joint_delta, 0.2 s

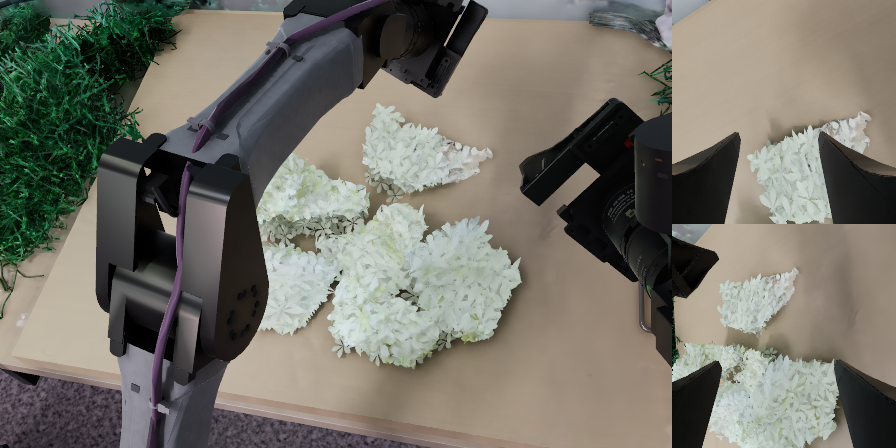R joints 16 72 40 4 6 51, 369 -117 166, 88 13 -47, -24 -71 -66, 86. L joints -21 133 120 -27 3 17, 577 16 137, 69 -31 -65, -55 -81 -19, 60. Camera 3 -9 692, 53 17 -83, 7 -99 -15

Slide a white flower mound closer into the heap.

R500500500500500500501 L496609640442561486499
